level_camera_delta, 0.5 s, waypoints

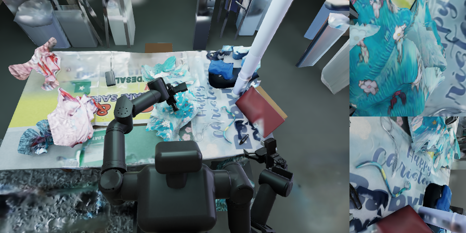R 444 1048 393, -32 57 75, 91 -1 40, 107. L 30 1127 703, 37 92 10, 25 0 -97, 107. Camera 1241, 2 88 48, 100 -2 0

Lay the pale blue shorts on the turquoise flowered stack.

L496440493
